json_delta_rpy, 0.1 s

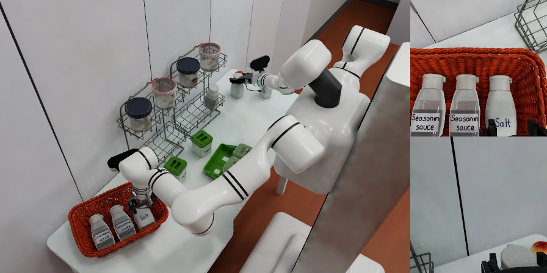R 484 -403 105, 83 -31 -47, -36 -93 0, 61. L 369 370 120, 24 -10 -97, -41 -91 0, 51. Camera -144 757 1102, 39 -56 -73, -82 -58 1

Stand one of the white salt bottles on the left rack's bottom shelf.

{"right": {"position": {"x": -0.2, "y": 0.3, "z": 0.4}}, "left": {"grip": 0.83}}
